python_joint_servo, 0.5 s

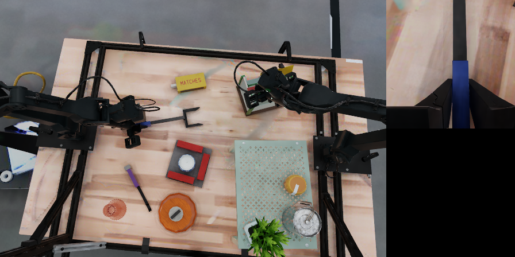R joints -24 80 45 -21 22 29, 198 -176 129, 55 32 -77, -50 86 0, 17. L joints 10 65 15 -6 -2 -4, 49 223 30, 14 -52 -85, -96 -26 0, 13. Camera -200 25 1005, 25 2 -97, 9 -100 1
right.servo_j([-0.424, 1.398, 0.793, -0.360, 0.382, 0.501])
right.gripper.move(0.017)
left.servo_j([0.171, 1.127, 0.260, -0.113, -0.043, -0.069])
left.gripper.move(0.013)

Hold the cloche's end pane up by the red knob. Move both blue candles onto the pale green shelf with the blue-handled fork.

right.servo_j([-0.423, 1.371, 0.852, -0.446, 0.384, 0.501])
right.gripper.move(0.005)
left.servo_j([0.185, 1.215, 0.366, -0.128, -0.045, -0.070])
left.gripper.move(0.000)
